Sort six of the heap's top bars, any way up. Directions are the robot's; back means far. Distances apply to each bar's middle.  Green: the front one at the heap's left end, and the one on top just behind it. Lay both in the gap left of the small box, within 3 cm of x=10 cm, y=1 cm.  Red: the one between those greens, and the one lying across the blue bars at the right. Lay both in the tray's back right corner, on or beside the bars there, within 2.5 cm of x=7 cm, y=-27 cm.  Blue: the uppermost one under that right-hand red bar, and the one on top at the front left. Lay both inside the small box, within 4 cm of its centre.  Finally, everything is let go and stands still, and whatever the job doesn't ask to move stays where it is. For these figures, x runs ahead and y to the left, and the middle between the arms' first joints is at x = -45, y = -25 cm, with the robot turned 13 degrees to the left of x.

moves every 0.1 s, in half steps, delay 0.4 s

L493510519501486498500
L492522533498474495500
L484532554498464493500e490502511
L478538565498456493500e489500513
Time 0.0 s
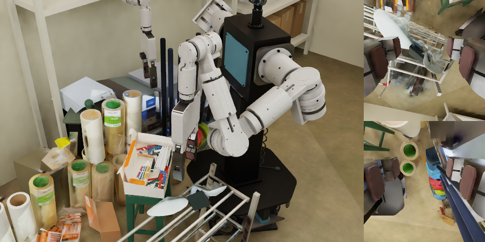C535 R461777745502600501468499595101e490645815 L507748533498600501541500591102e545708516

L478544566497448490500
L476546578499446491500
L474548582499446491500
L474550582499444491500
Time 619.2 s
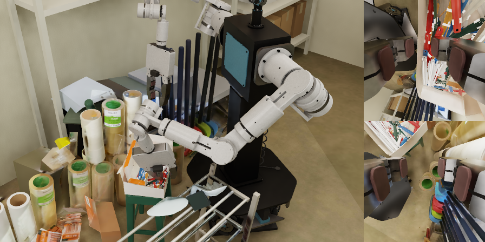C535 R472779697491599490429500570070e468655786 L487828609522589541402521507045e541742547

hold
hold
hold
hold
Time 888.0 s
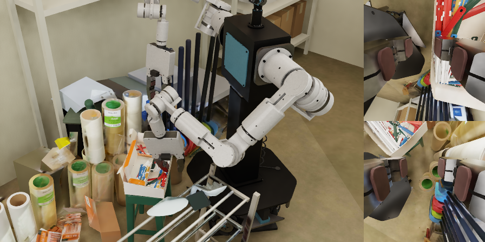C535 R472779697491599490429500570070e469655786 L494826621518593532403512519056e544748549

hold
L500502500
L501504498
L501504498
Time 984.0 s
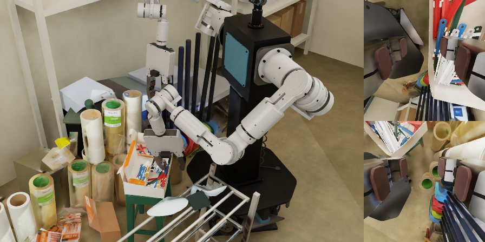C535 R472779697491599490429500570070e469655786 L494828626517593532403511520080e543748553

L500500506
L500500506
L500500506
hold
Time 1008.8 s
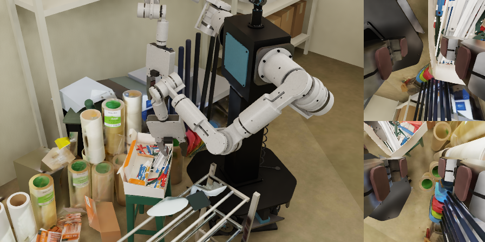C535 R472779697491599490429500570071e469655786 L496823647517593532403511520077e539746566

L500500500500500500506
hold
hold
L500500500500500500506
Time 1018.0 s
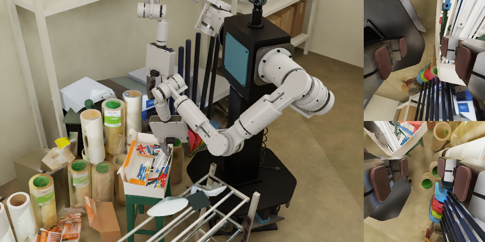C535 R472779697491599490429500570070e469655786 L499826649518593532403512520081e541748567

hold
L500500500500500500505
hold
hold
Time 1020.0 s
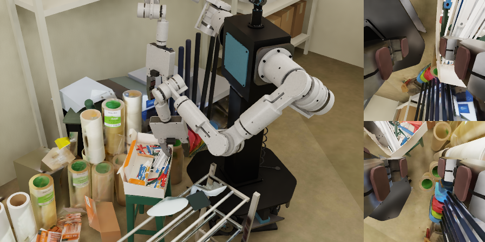C535 R472779697491599490429500570070e469655786 L499827650518593532403512520078e541749567

L500500500
hold
hold
L500500500500500500505
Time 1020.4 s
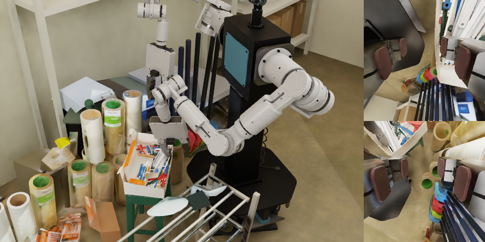C535 R472779697491599490429500570070e469655786 L499827650518593532403512520080e541749567

hold
hold
L500500500500500500506
hold
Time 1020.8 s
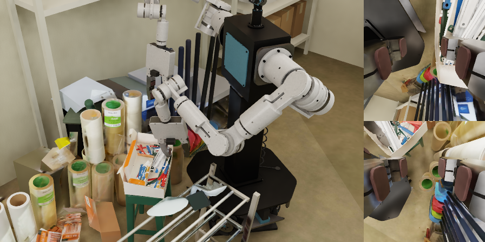C535 R472779697491599490429500570071e469655786 L499827650518593532403512520080e541749567

hold
L501500498500500500507
hold
hold
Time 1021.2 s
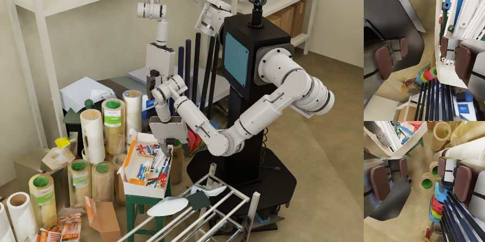C535 R472779697491599490429500570070e469655786 L499827650518593532403512520077e541749567

L499500502500500500506
hold
hold
L500500500500500500506
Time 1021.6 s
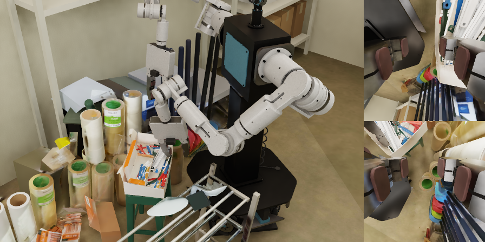C535 R472779697491599490429500570070e469655786 L499827650518593532403512520078e541749567

hold
hold
L500500500500500500506
hold
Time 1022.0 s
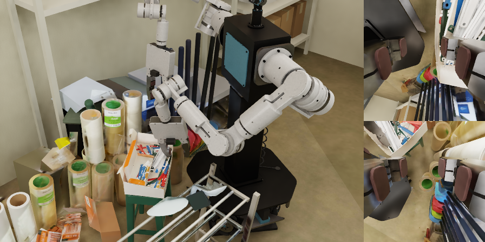C535 R472779697491599490429500570071e469655786 L499827650518593532403512520081e541749567

hold
L501502498500500500505
hold
hold
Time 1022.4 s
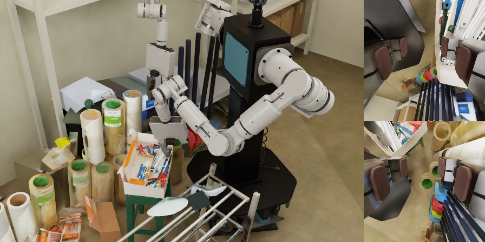C535 R472779697491599490429500570070e469655786 L499827650518593532403512520078e541749567

L500500500500500500505
hold
hold
L500500500500500500505
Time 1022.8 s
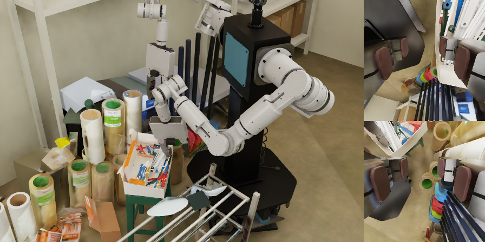C535 R472779697491599490429500570070e469655786 L499827650518593532403512520078e541749567

hold
hold
hold
hold
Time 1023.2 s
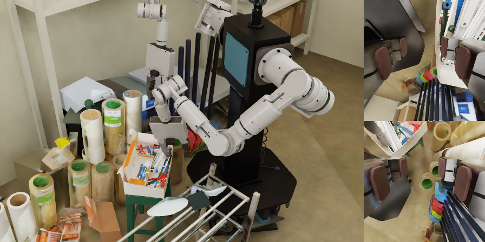C535 R472779697491599490429500570071e469655786 L499827650518593532403512520081e541749567

hold
hold
hold
hold
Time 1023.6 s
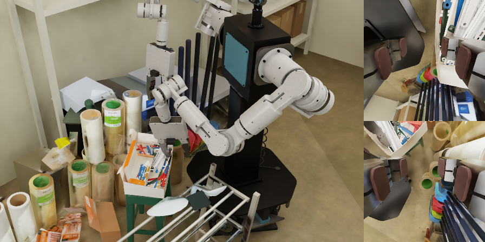C535 R472779697491599490429500570070e469655786 L499827650518593532403512519079e541749567

hold
hold
hold
hold
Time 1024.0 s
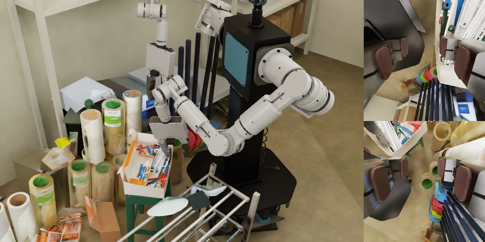C535 R472779697491599490429500570070e469655786 L499827650518593532403512519077e541749567

hold
hold
hold
hold
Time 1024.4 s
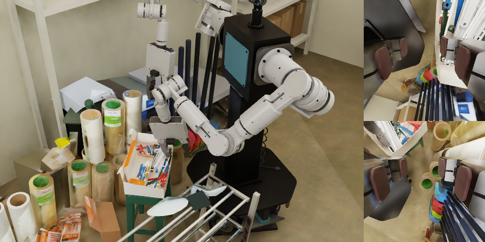C535 R472779697491599490429500570071e469655786 L499827650518593532403512519081e541749567

hold
hold
hold
hold
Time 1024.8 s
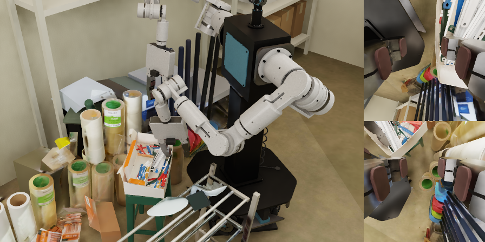C535 R472779697491599490429500570070e469655786 L499827650518593532403512519079e541749567

L501500504
L500500506
L501500504
L501500504
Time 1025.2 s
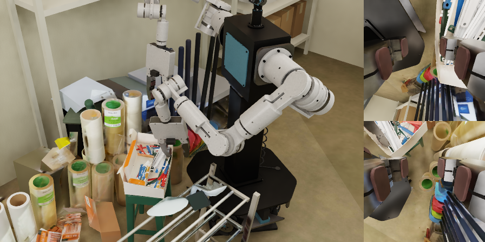C535 R472779697491599490429500570070e469655786 L499827650518593532403512519078e541749567

L498500506
L500502506
hold
L501500503
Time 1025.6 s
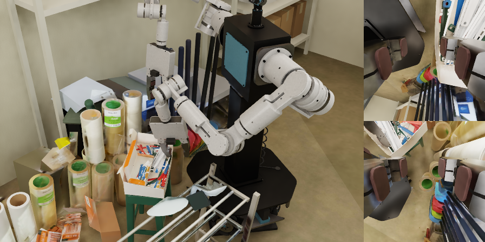C535 R472779697491599490429500570071e469655786 L499827650518593532403512520081e541749567

L499500504
L498500506
L500500506
L500500506
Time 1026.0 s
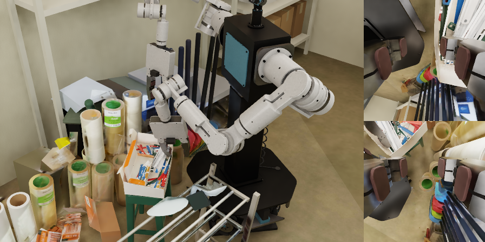C535 R472779697491599490429500570070e469655786 L499828651518593532403512520079e541749568

L499500504
L499500504
hold
hold
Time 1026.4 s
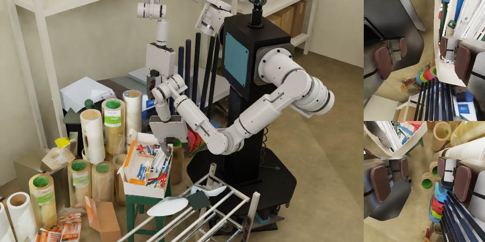C535 R472779697491599490429500570070e469655786 L499828652518593532403512519079e541748569

hold
hold
hold
hold
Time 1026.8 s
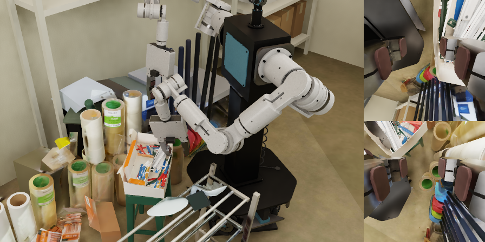C535 R472779697491599490429500570071e469655786 L498828653518593532403512519079e541748569

hold
hold
hold
hold
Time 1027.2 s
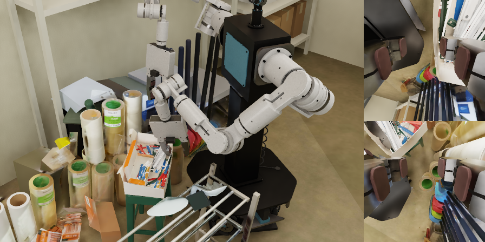C535 R472779697491599490429500570070e469655786 L498828653518593532403512519079e541748569

hold
hold
hold
hold
